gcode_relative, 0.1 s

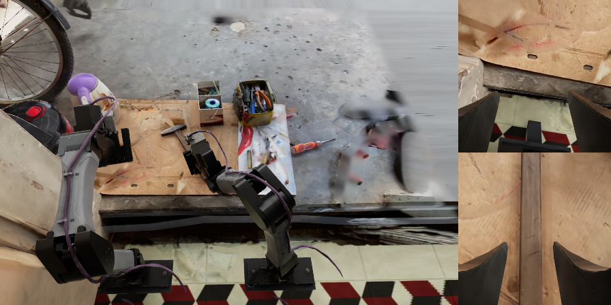R 405 59 36, 75 44 -50, 50 -86 -2, 50. L 310 288 204, 48 9 -87, 19 -98 0, 76. Camera -105 -46 946, 51 -2 -86, -2 -100 2

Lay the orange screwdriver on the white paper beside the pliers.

T1 G91 G1 X-1.0 Y-1.3 Z8.9 A-0.3 B0.3 C-0.1 S50.5
T2 G91 G1 X0.0 Y0.0 Z0.0 A0.0 B0.0 C0.0 S75.8
